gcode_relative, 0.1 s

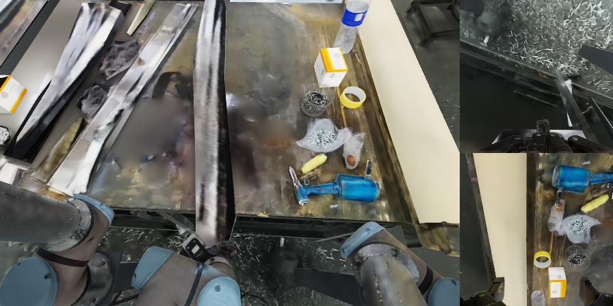R 373 -496 436, 49 -2 -87, 0 100 -2, 88. L 98 64 23, 31 13 -94, -36 93 1, 0. Camera 74 1 760, 44 4 -90, 4 -100 -2

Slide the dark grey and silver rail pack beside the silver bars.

T2 G91 G1 X3.4 Y1.1 Z0.1 A0.0 B0.0 C0.0 S0.4
